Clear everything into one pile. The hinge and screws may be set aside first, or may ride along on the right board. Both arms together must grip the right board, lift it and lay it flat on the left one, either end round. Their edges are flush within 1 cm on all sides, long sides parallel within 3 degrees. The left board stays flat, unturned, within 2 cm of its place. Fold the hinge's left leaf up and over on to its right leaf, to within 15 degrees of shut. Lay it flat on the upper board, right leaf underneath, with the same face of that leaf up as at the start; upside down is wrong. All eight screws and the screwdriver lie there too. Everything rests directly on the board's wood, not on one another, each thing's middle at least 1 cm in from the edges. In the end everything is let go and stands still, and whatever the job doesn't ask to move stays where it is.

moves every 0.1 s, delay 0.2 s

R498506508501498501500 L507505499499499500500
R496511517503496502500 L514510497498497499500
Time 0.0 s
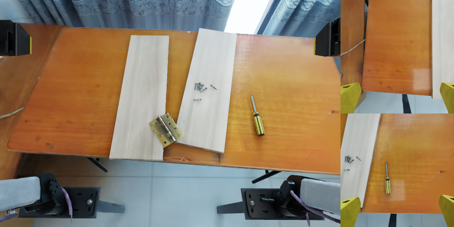C562 R587571326502587549600499498095 L411572328500588547600502498095

R493518529505493504500 L524517495496496498492
R491520539508491505500 L528518493496493498492
R490516540510491505500 L525514494498492498500
R489515543511490505500 L524515494498490498494
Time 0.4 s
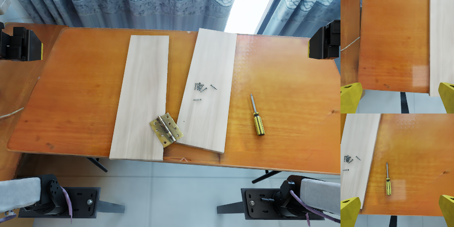C562 R587578330498588548600502500095 L418577327501591541600501497087

R487513546513489506500 L524516494498488498494
R486515548513488506500 L527519494497488498500
R485518549513487506500 L528519494497488498494
R485517550513487506500 L528520494497487498494
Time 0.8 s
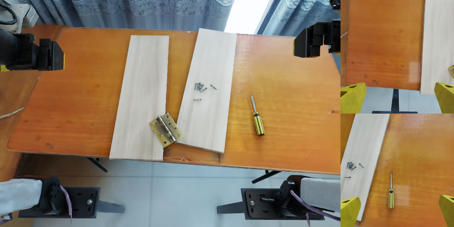C562 R585586341490584553599507507095 L428584325500593537600499501082

R485515549514487506500 L528520494497487498500
R485514549514487506500 L528521494496487498494
R484515548514487506500 L528523495495487499494
R484515548514486506500 L528524496495487499500
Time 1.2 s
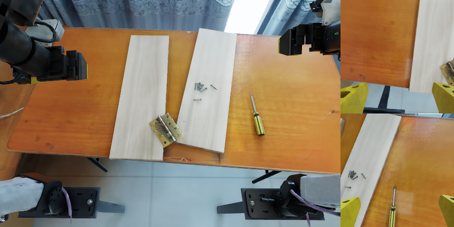C562 R582594353480580557598512517095 L438590322500595533600498508073

R483516547514486507500 L529525495494487499493
R483515547514486507500 L529524495495487499493
R483515546514486507500 L529524494495488499500
R483515545513486506500 L528525494495488499494
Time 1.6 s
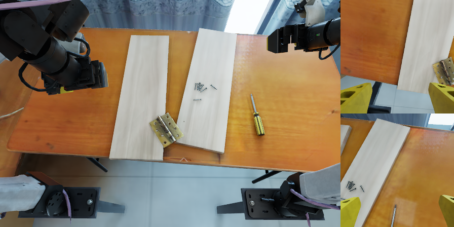C562 R580603366470574560595516527095 L449597321499596526599497515064

R482514545514486506500 L529525493494488499494
R482511546514487506500 L529525493494488499500
R483507548516487507500 L530525493494488499494
R484503550517486507500 L530525492493489499494
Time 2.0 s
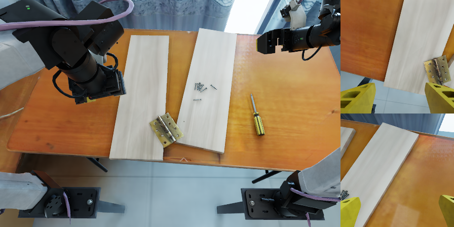C562 R577612375461570560591520535095 L458604319498598522598497522059

R484503549517486506500 L531525491493489499500
R483506547516486506500 L532525490493489499493
R482507545515486506500 L533523490493490498493
R482508544514486507500 L533521491494490497500
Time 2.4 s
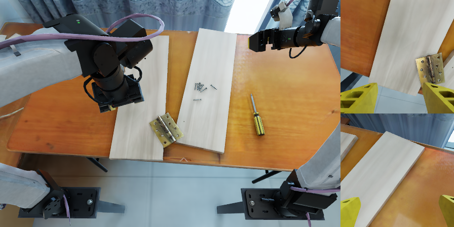C562 R574620390451561562586522546095 L470614317497599515595499530050

R482509544514486507500 L534520492494490497494
R482511542514486507500 L536519493494490497494
R482511540513486507500 L536518493494490497500
R484504527511489505500 L524512494495492498500
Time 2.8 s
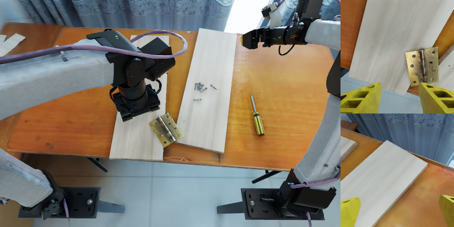C562 R572628403442553562580522556095 L480622315498600509593499537041

R485502523510490505500 L520510494496493499495
R486500521510490505500 L518508495496493499495
R487501525510490504500 L519509494496494499500
R487506520508491504500 L517510494495495500500
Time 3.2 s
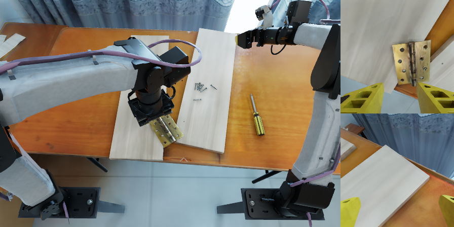C562 R570632410436547561575522562095 L487626314500600506591498542038

R488507513506492504500 L513508494496496500500
R488505510505492504500 L511506495496496501500
R489501510505493503500 L509505494497497501500
R490500510506493503500 L508504495497497501500
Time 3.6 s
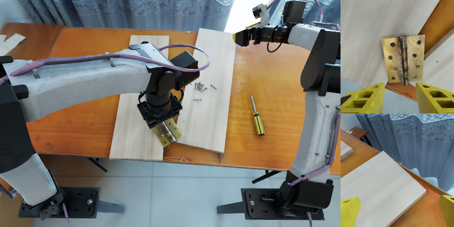C562 R568635416432542560572521566095 L492629314501600503589498545037

R489502507504494503500 L507505494497497501500
R489504506503493503500 L507505495496497501500
R489506506503494503500 L507505495496498501500
R490504504503494502500 L505503495497498502500
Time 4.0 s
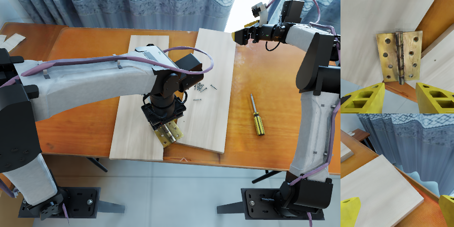C562 R568635419430539560570520569095 L494630313502600502588498547037

R491504501502495502500 L502501495498499502500
R491501500502495502500 L501500495498499502500
R491500500502496502500 L500500496498499502500
R492501499502496502500 L499500496498499502500
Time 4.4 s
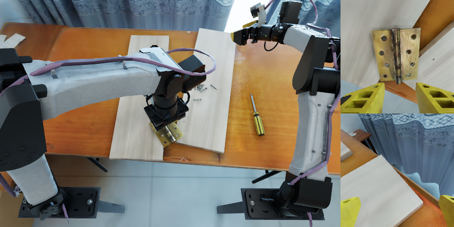C562 R567636421429538559569519570095 L496631313502600501588498548037

R492501499501496501500 L499500496498499502500
R493501500501496501500 L498501496498499502500
R495501500 L497501496498500502500
R498501499 L497501496
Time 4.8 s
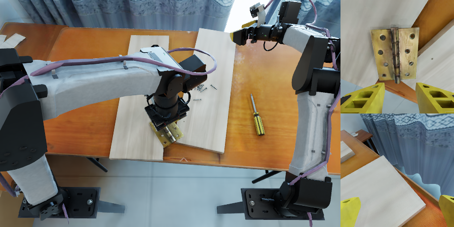C562 R566636421427537558567519572095 L497631313502600501587498549037

L498500498
hold
hold
hold
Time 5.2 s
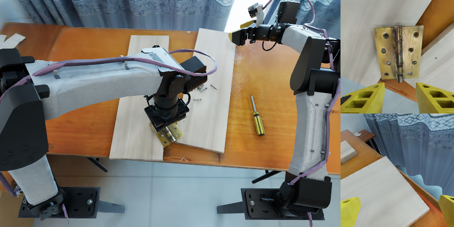C562 R565636420426536556565519573095 L496631312500600500587500549037

hold
hold
hold
hold
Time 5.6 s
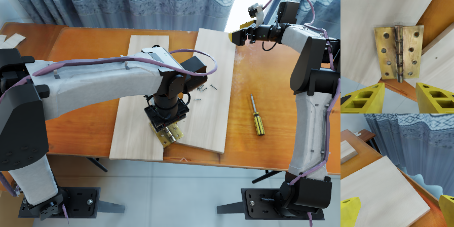C562 R565636420426536556565520573095 L496631312500600499587500549037

hold
R499508503 L499509502500499500500
R497516505 L498517504
R496522507 L497525506
R495523507 L495528506500498500500
R493518507 L495526506
R494507506 L496517507
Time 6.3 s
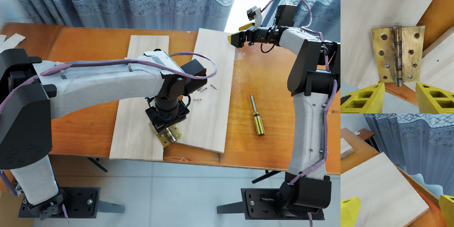C562 R565643421426537556565521573095 L496636312500600499587501549037

R492500506503501500500 L498514506
R490498506 L498513505
R489500506 L496515503
R488503505 L495516503
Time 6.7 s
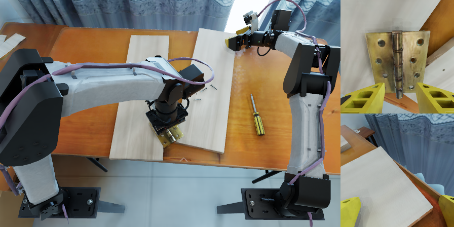C562 R563645422425536556564520574095 L496640313501600500587499549037

R489504505 L495515502
R490504505 L495514503
R493502505 L495513502
R496500505 L495510502
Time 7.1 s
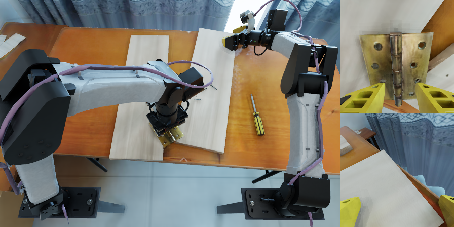C562 R559645423425536555564520575095 L496643313501600500587499550037

R498500504 L495508502
R499499504 L495506502500499500495
R498500504 L494506502499499500495
R498500503 L494506501499499501492
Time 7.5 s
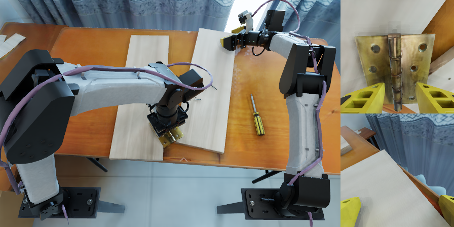C562 R559645423425536556564520574095 L496644314501600500587499550034

R499500502 L495504501499499501492
L497503500500500500492
L498502500500500500492
L499500500500500500492
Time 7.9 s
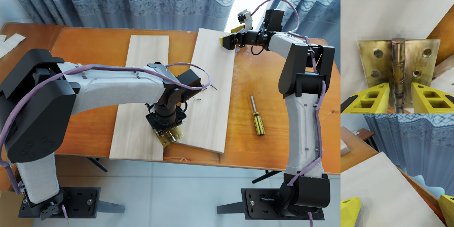C562 R558645424426536557565519573095 L495645314501600499586500551025

L500498501500500500492
L501498501501500499492
L501499501501500500494
L500499500500500500495
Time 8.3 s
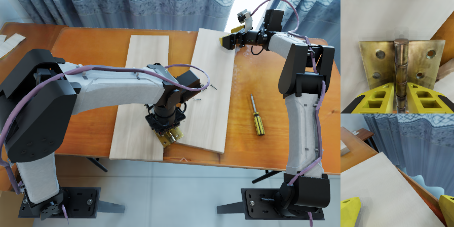C562 R558645424426536557566519573095 L495646314501600499586500551012

L500499500500500500495
L500499500500500500495
L500499500500500500506
hold
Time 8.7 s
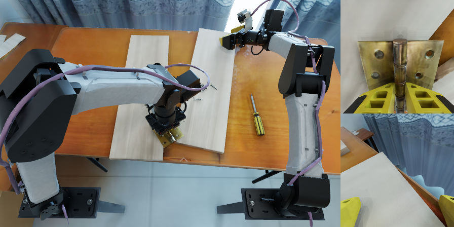C562 R558645424426536557566519573095 L495646314501600499586500551012

hold
hold
R495501496500499500500 L500493500
R491501494500498500500 L499487500
R488501491 L499481500
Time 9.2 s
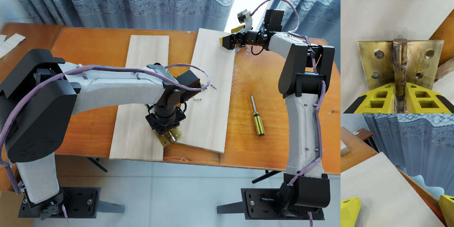C562 R558645424426536557566519573095 L495646314501600499586500551012

R484499489498497500500 L500476500
R477498485496496500500 L503476502
R471498483495495501500 L505479503502500498500
R465497479494493501500 L505482503503500497500
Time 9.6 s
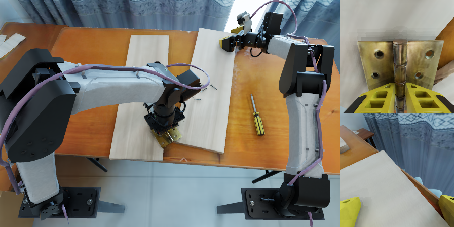C562 R558646424426534558565515574095 L493645313498600497586503551012

R460497477494491501500 L504483503503500497500
R456497476495490501500 L505484504503500497500
R454498474495489501500 L505484503503500497500
R454498473495489502500 L505485504503500497500
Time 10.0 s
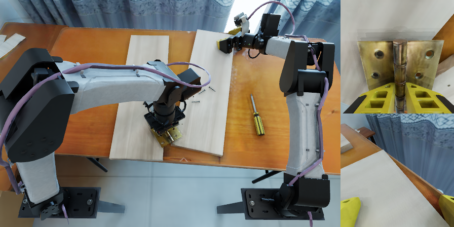C562 R553646421425535557564515575095 L493644313498600497586504550012

R455498472495489502500 L504490503502500497500
R457497472495489502500 L502495501
R459498473494489502500
R463498474494490502500
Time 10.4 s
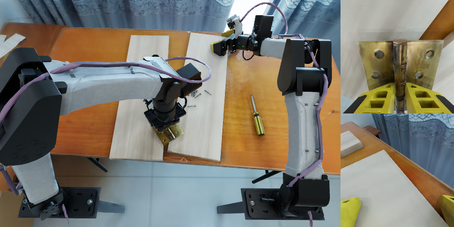C562 R546646417423535553561514578095 L495639314501600499586499551012

R469498477494491502500 L500502500
R471498478494491502500
R472497478494492502500 L500502500
R471498477494491502500
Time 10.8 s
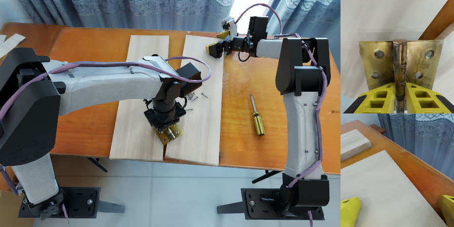C562 R542646415421535551558514580095 L495639314501600499586500551012

R469498476494491502500 L500502500
R469497477494491502500
R471498477494491502500
R473497479494492502500
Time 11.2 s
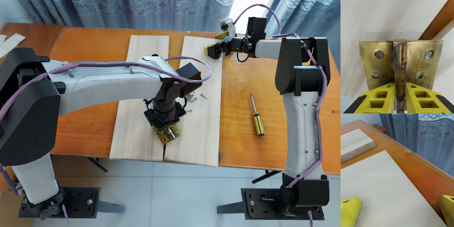C562 R540646413420535549557514581095 L495639314501600499586500551012

R476498480494493501500
R477498481494493501500
R478498482494493501500
R479498482494493501500
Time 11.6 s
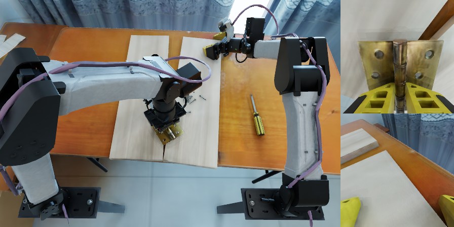C562 R538646413420535548556514582095 L495639314501600499586500551012

R479498482494493501500
R481498484494494502500
R487498487495495502500
R495498493496498502500
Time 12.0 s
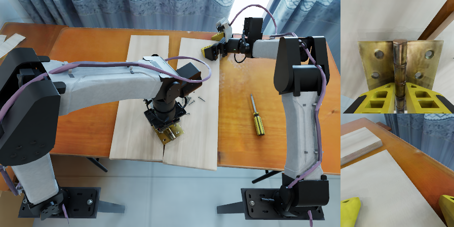C562 R534646410418536545553515584095 L495639314501600499586499551012

R503499497497500502500
R505499500
R506499501
R506500502
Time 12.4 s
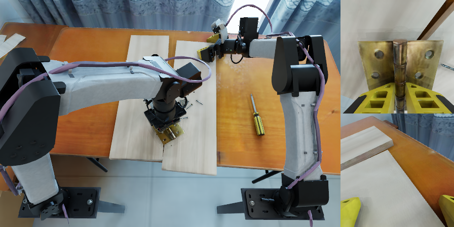C562 R531646408416536541549518585095 L495639314501600499586499551012

R505500502
R505500503
R505501503
R505501503
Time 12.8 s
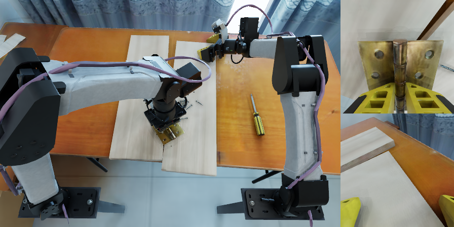C562 R531645408416536540549519585095 L495639314501600499586499551012

R504501503
R503501502
R503501502
R502501502
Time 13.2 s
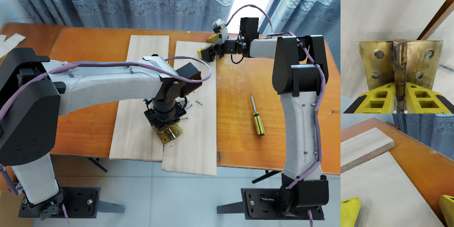C562 R531645408416535540549520585095 L495639314501600499586499551012

R502501502
R501501502
R501501502
R501501502
R501501502
R501501502
R501501502
R501501501
R501501502
R501501501
R504501505 L501500498500504500500
R506501508 L501500495500507501500
R509500510 L502501491501513501500
R512500512 L503501488501517500500
R517498511504499500500 L504500485501521500500
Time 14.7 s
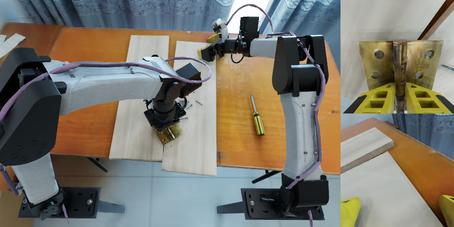C562 R532645408416537540550522584095 L494640314501600499588500547012

R520495508505498500500 L506497484501524499500
R521492505506497500500 L508495484502526498500
R522489504507496500500 L508493484502527498500
R513489503508495501500 L507491489502520497500
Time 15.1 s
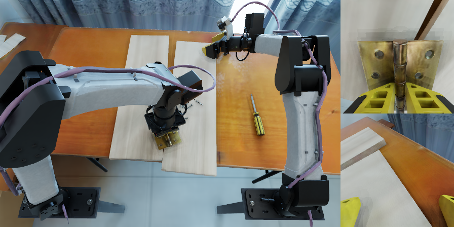C562 R539645410418540542553524581095 L494643309498600497596503528012

R505489503508495501500 L508489490503520496500
R497489503509494502500 L508489489503520496500
R496489503509494502500 L508490488503521496500
R495489504509494502500 L509490488503520496500
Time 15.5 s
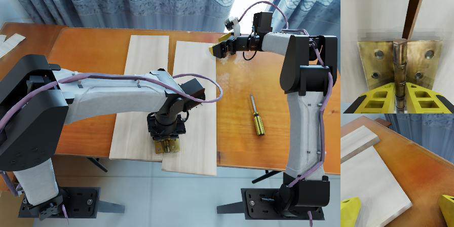C562 R544645410419541543555525580095 L495644305497600496600503508012

R495489504509494502500 L508493492503515496500
R496490504508495501500 L508494496503511496500
R497496502506496501500 L508494498503507495500
R498501501504498501500 L508495499503505495500
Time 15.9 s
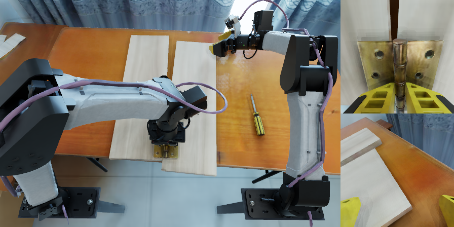C562 R544642411418539542553523582095 L495645301496600496600503494012

R499504500 L507498499503504496500
R500503501 L507500499503503496500
L507499499502503497500
R501502499 L507499499502502497500
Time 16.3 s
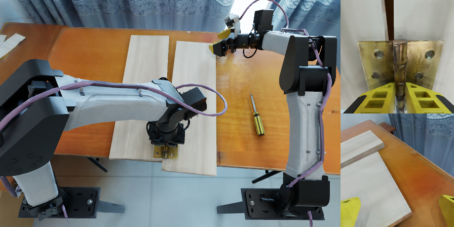C562 R543641411416536541550519585095 L496646301497600497600502491012

R501503499 L506499498502502497500
R500503498 L507499498502502497500
R500503498 L506499498502502497500
R500503499 L506499498502502498500
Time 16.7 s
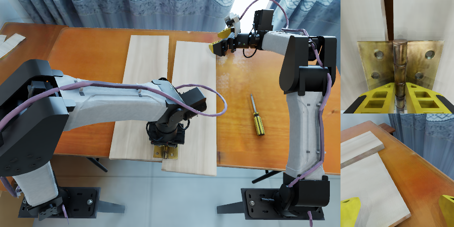C562 R543641411416535542550518585095 L496646301498600497600502490012

L506499498502502498500
L505499498
L504499499
L503499500
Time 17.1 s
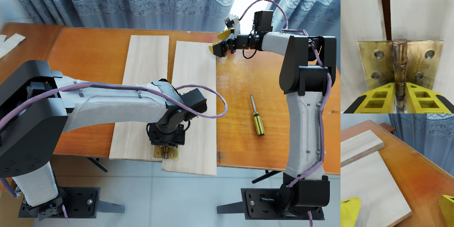C562 R543642411416536541550519585095 L496646301498600499599502489012

L503498500
L502498500
L502499500
L502499500
hold
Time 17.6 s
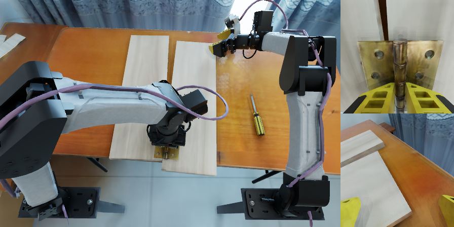C562 R543642411416536541550519585095 L497646301499600500599501488012

hold
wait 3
L500499501500500500516
L499499501500500500516
R503499498497501501500 L498496500502502502511
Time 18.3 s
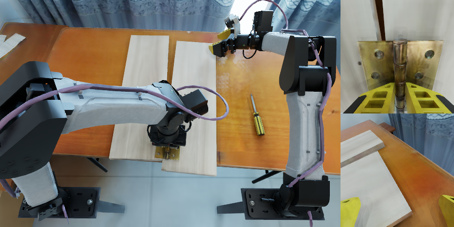C562 R543642411416536541550519584095 L498646301501600499599499488017

R505498495494503502500 L494492500505504506500
R508497489488505504495 L494486499509509509500
R510496484484507506495 L494480499513512511500
R513489481481508508492 L494475500517515512500
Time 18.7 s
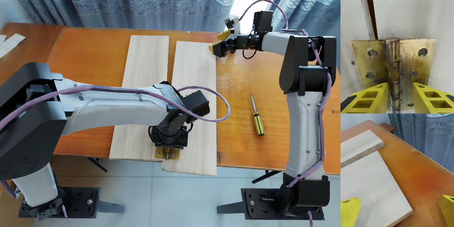C562 R543644410416537541551525582093 L499646300499600501599501485028

R516487478477510509492 L492472502519516513500
R517488476475511510492 L491474501520517514500
R517489474474511511493 L491477501520517515500
R514490473473511511492 L491481499520517516505
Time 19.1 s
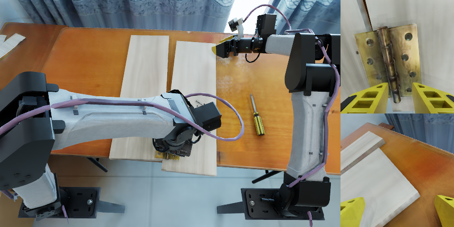C562 R546643406417538541554538575083 L500641297494599515595510472028

R512491473473510511492 L492484497521517516505
R509492472473510512492 L494487495521517515500
R507493471472510512493 L496491494522517515500
R504493470472510512492 L496494493522516516500
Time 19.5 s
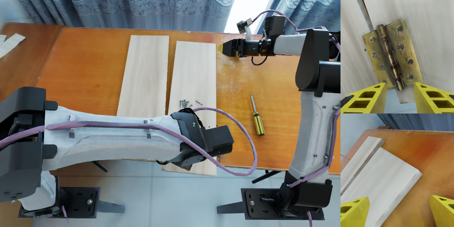C562 R551641400418539542557558558071 L500637292487594533587527458032

R502493470472510512493 L495498493522516517500
R499493469472510512492 L494501492522516518500
R497493469473510511494 L495501492523516518500
R495493470474510511492 L496499492523516517505
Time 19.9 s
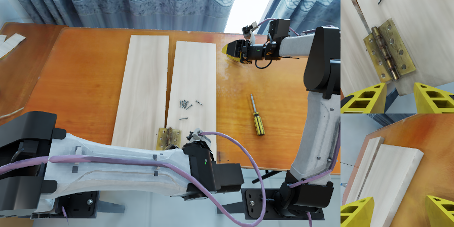C562 R552641392418540540554578532059 L502636284487584553573545448032

R493492471474510511493 L497499493524516517500
R493491472476511510492 L498497494524515516500
R493489474477511510494 L499496494524516515500
R492487478481509508493 L501496494524516515500
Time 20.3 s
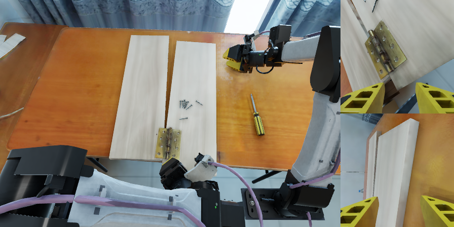C562 R551642383417542538547588504048 L503638277488571569556563445037

R492484485486507507500 L501496495524517515500
R494483492493505504500 L502499497524517515500
R496481497499503502500 L501500499524517514500
R498481500503501501500 L502502501525518514500
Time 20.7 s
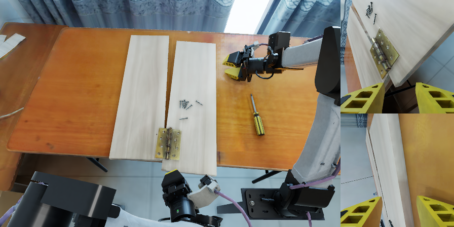C562 R550644377417544535539590480041 L504640272494556582539577450037

R498482501505500500500 L501505502525518515500
R498482500506499499500 L499509506525519516505
R498482500506499499500 L499512508524519517505
R498483501506499499500 L500507508519515513500
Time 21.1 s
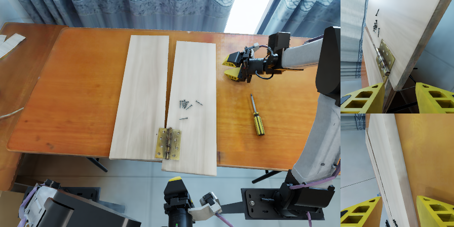C562 R550643377418544536538590477041 L505644269504540591523589460039

R498489501504499500500 L503507507517513511500
R499497500 L503506505515512509500
R500503498 L502508505515512510500
R500504498 L500508505514512510500
